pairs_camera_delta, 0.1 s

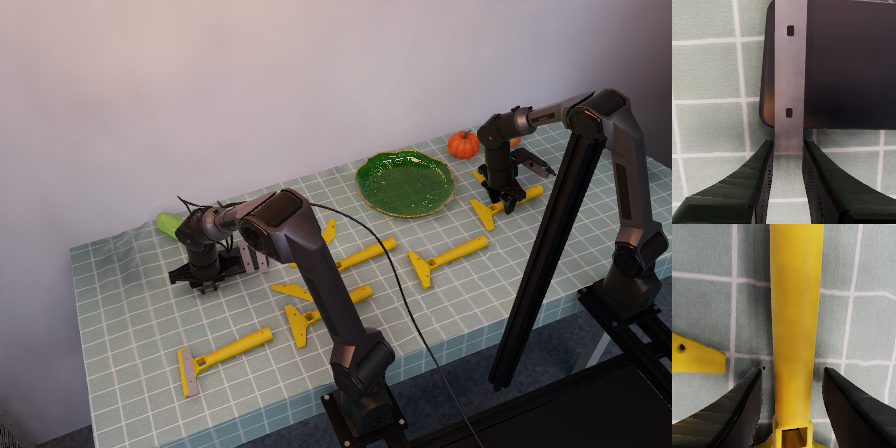R 404 -49 1453, 24 70 67, 47 52 -71, 39. L -271 132 1281, -8 56 82, 95 -22 24, 19. Camera 1016, 0 -70 -71

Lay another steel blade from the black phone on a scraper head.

R: position x=-4 y=-18 z=-12 rotation rx=-0.4 ry=-3.2 rz=-2.5 grip=+1 | L: position x=+0 y=-1 z=-1 rotation rx=+0.0 ry=-0.1 rz=+0.1 grip=-8
